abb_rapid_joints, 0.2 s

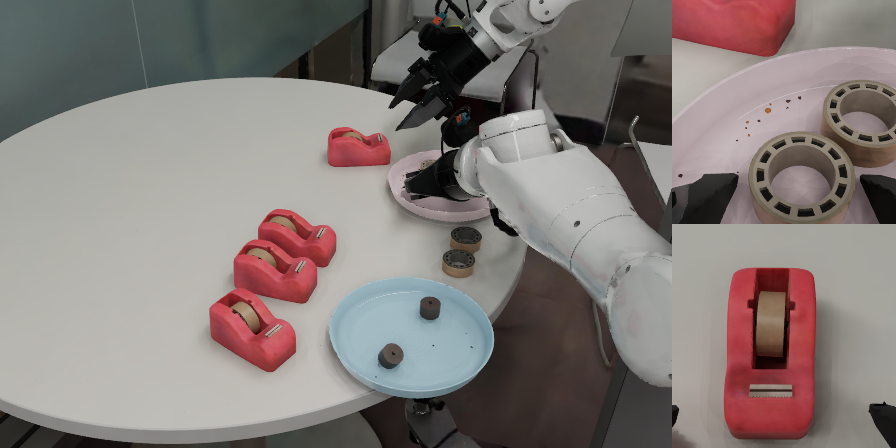R joints -47 -4 8 -114 76 11 -10, 419 -282 77, 66 27 -71, 38 -92 0, 71. L joints 83 -80 -32 -95 -19 35 12, 348 -189 16, 54 -60 -59, -75 -67 0, 48. Camera 192 712 562, 26 -78 -57, -95 -32 0
T_ROB_R: MoveAbsJ [-46.7,-3.9,7.7,-114.1,75.8,10.8,-10.5], vmax, fine, tool0;
T_ROB_R: g_MoveTo 71.3;
T_ROB_L: MoveAbsJ [82.6,-80.2,-31.6,-94.8,-18.7,34.8,12.4], vmax, fine, tool0;
T_ROB_L: g_MoveTo 47.7;

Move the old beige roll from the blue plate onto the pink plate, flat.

T_ROB_R: g_MoveTo 71.5;
T_ROB_L: MoveAbsJ [83.9,-78.5,-32.6,-101.6,-19.5,39.6,13.6], vmax, fine, tool0;
T_ROB_L: g_MoveTo 47.4;
